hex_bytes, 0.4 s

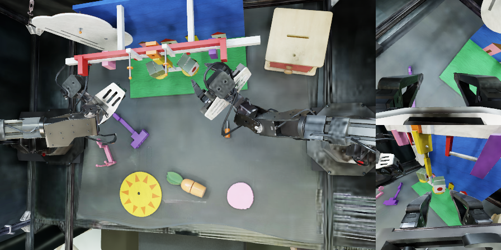R -126 688 166, -71 31 63, 67 0 75, 47. L -417 752 124, -25 86 44, 75 -12 65, 52. Camera 875, -23 97 5, 97 23 0

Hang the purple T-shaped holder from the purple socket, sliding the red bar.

8008008008008008003F17FE7AA8E097676A78F2C9
